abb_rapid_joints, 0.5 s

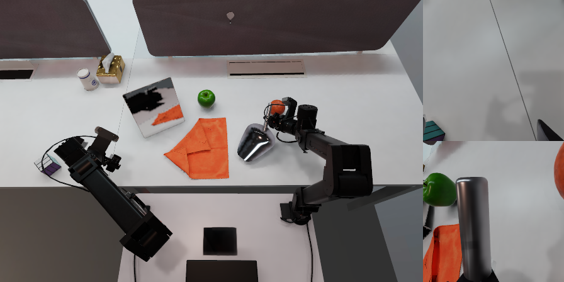R joints -3 81 32 14 -40 28, 352 -203 85, 64 61 -48, 12 -69 -71, 4. L joints 50 42 39 -45 19 68, 199 425 143, 64 24 -73, -29 -80 -52, 87. Camera -161 14 899, 46 1 -89, -2 -100 -2
T_ROB_R: MoveAbsJ [-3.1,81.1,31.7,13.9,-40.1,28.1], vmax, fine, tool0;
T_ROB_R: g_MoveTo 3.7;
T_ROB_L: MoveAbsJ [49.7,41.6,39.4,-45.2,19.1,68.4], vmax, fine, tool0;
T_ROB_L: g_MoveTo 86.8;

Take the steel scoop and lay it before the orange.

T_ROB_R: MoveAbsJ [-4.1,88.1,28.2,25.5,-39.3,29.0], vmax, fine, tool0;
T_ROB_R: g_MoveTo 0.0;
T_ROB_L: MoveAbsJ [60.9,52.5,43.0,-39.7,20.3,55.9], vmax, fine, tool0;
T_ROB_L: g_MoveTo 87.8;
